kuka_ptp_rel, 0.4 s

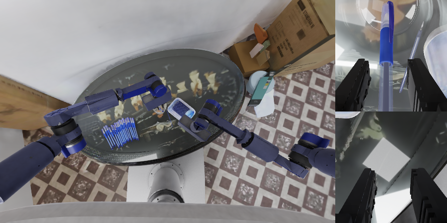R joints -55 80 30 -95 15 92 96, 294 -122 139, 0 0 -100, -59 -81 0, 20. L joints 26 101 -12 -45 -54 72 -85, 433 46 96, -19 -11 -98, 49 -87 0, 22. Base. Head 0 76. Camera 216 0 932, 22 0 -97, 2 -100 0

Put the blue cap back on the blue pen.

R: GRIP(20.9)
L: PTP_REL {A1 -0.92, A2 -1.52, A3 -1.03, A4 -4.32, A5 0.15, A6 3.00, A7 -1.63}
L: GRIP(21.8)
